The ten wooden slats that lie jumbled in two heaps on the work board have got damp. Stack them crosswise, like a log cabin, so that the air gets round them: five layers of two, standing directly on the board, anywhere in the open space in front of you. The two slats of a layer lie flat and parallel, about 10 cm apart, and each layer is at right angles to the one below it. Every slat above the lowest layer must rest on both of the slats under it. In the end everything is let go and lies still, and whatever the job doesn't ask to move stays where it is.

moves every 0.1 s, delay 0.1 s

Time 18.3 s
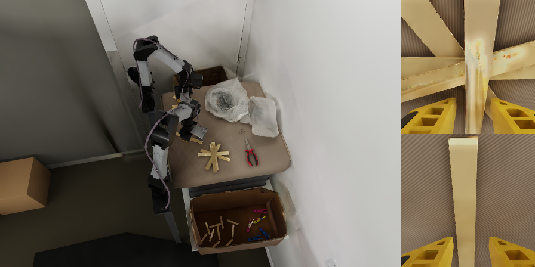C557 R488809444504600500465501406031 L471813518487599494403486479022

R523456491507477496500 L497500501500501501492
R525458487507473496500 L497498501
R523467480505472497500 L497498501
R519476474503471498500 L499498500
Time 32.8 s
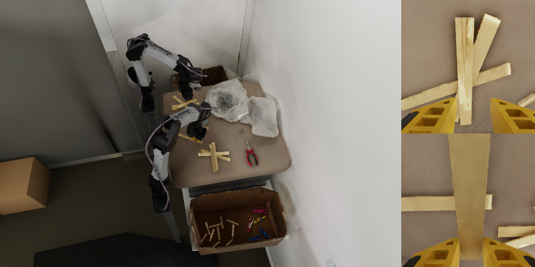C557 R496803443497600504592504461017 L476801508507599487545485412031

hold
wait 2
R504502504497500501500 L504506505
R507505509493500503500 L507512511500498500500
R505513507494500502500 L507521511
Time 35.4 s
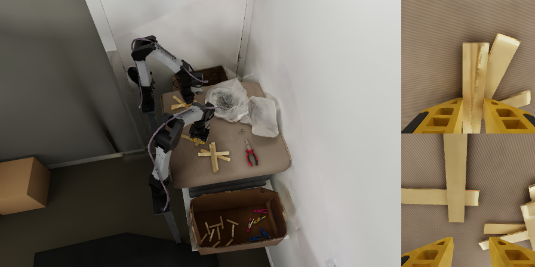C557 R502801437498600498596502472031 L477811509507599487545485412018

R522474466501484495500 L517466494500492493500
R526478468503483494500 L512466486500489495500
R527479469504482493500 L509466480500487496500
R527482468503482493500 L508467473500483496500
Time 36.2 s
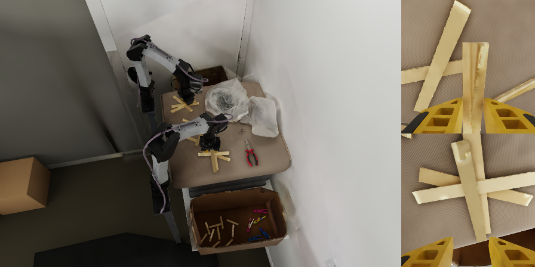C557 R515795418506600502600494496031 L478798494508599492561489422018

R513494484505486497500 L504489463502473502500
R507498492505487497500 L505489462502473501500
R503501497505487497500 L505489461502474500500
R500501501505489497500 L505492463501475500500
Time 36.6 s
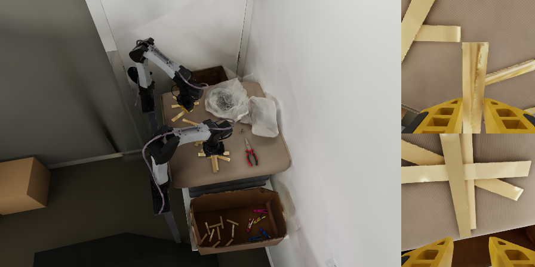C557 R518798415508600504599492508031 L477797480505600498576495435018

R499500501504492497500 L504495466501476500500
R499501500502496499500 L504497471501479500500
R499504499499498499500 L504498475500482500500
L507501483499483499500
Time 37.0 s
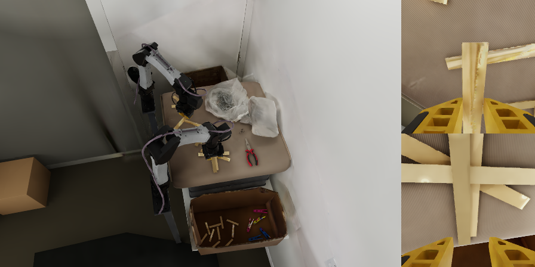C557 R517801415508600505599491513031 L477798469503600501587498450018

L509505489499483499500
L506506496500486500500
L503506498500490500500
L501504500500494500500
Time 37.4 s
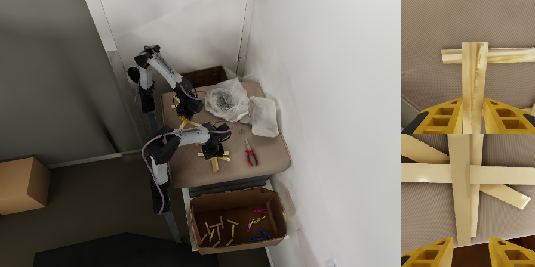C557 R517801414508600504599491513031 L478800468502600502592499460018

L499505501501495501500
L496508503502496502500
L495509504502496502500
L496509503502499501500
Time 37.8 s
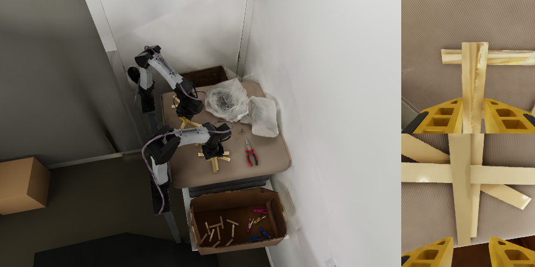C557 R517801414508600504599491513031 L477802469501600503593501462018

L498507502501501501500
L499505501
L500504501
L500503501
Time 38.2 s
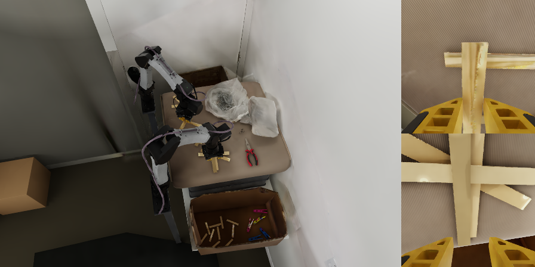C557 R517801414508600504599491514031 L477803469500600503592501462018

L500502501
L500502501
hold
hold
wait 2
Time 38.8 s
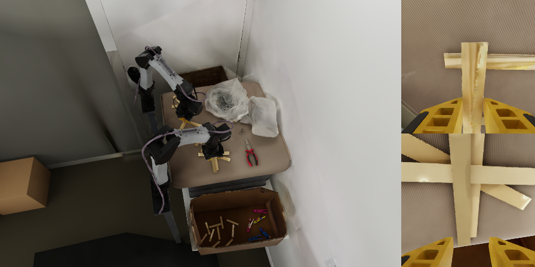C557 R517801414508600504599491514031 L476803469500600504592501461017

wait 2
R499505504 L502507499
R498512507 L504515497
R497519507 L503519499
R495526507499501502500 L500519501
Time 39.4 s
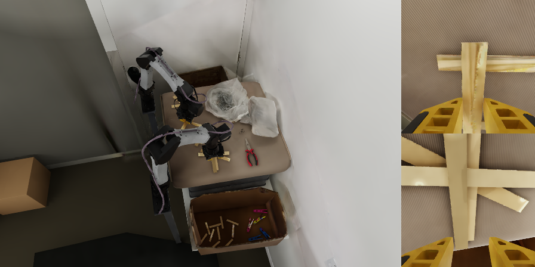C557 R518803416511599506598488514031 L478808468500600503592501461017

R494528504498502503500 L499515501
R493528502498502504500 L499511500
R494522501498501503500 L499506500
R496519501498501503500 L500503500
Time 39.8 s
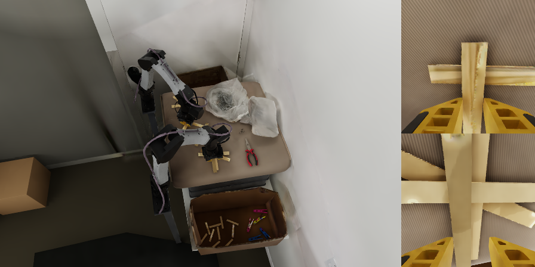C557 R517809417511599506598488513031 L477812469500600504592502461018

R496514501498501503500
R495511501498501503500
R496509501498501503500
R496509501 L500501500
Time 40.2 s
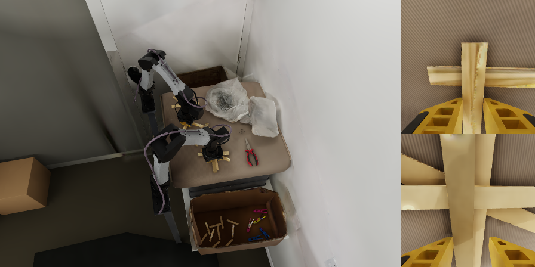C557 R517811417510599506599489513031 L477812469500600504592501461018

R496509501 L500501500500500500514
R496508501 L500501500500500500514
R497506501499500501482 L505487497498500497509
R499504501500500501482 L510473493496500495500
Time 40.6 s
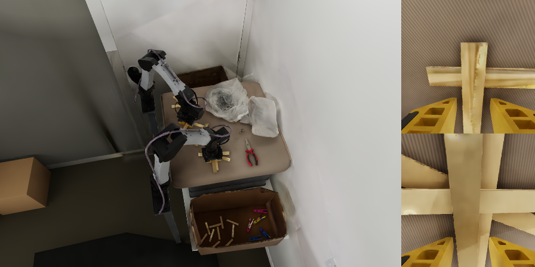C557 R517812417509600505599491513022 L477812469500600504592501461031

R499500500500500500491 L511467498496502494500
R499497500 L514461502496504493500
R499497500 L511458509496510493500
R500497500 L508458514497516494500
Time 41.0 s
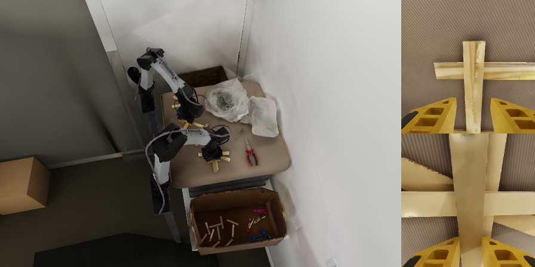C557 R517813417509599505599491513017 L477805471500600503590501457031

R505485504502500498506 L500467521498520496500
R510473508504500495500 L494475526499522498500
R509467511504503495500 L491479532500525498500
R509463514505505494500 L488481535500527499500
